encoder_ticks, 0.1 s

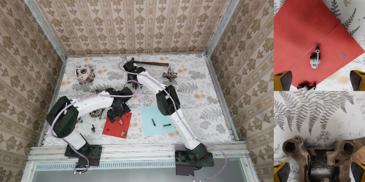R joints 40 151 136 -52 19 37, 490 33 34, 48 -2 -88, -3 -100 1, 77. L joints -42 94 59 -55 0 -81, 202 118 64, 0 -1 -100, 63 -77 1, 73. Camera -152 -30 946, 52 6 -85, 7 -100 -3
2504,3768,3594,1458,2265,2473,77,1570,3112,2721,1424,2048,1123,73

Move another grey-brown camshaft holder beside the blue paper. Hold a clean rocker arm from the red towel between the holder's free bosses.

2505,3763,3587,1459,2266,2474,77,1571,3113,2723,1412,2041,1118,74
